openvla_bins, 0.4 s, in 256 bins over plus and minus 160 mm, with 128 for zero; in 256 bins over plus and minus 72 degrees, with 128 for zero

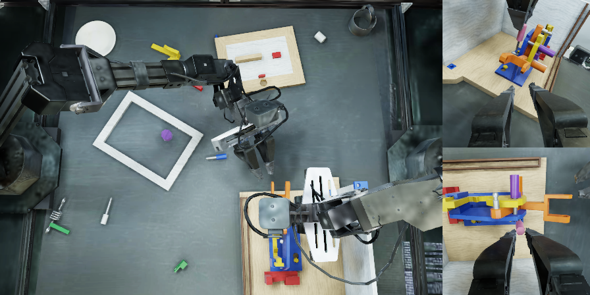R 146 129 707, -25 20 95, -1 -98 20, 9. L 89 50 766, 40 91 8, -84 40 -36, 16. Camera 857, 0 -20 -98

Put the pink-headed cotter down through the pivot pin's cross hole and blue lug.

128 128 130 128 128 128 11 128 128 128 128 128 128 62
